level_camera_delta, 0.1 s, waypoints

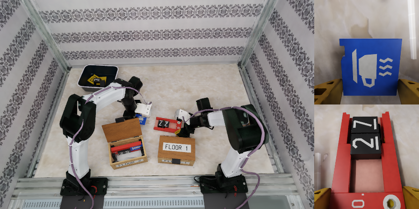R 81 876 452, -75 64 15, 19 0 98, 70. L -131 847 489, 17 98 -7, -18 -4 -98, 55. Camera 893, -2 83 56, 100 3 0

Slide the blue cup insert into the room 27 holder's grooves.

R500500500500500500489 L522502512505500495494
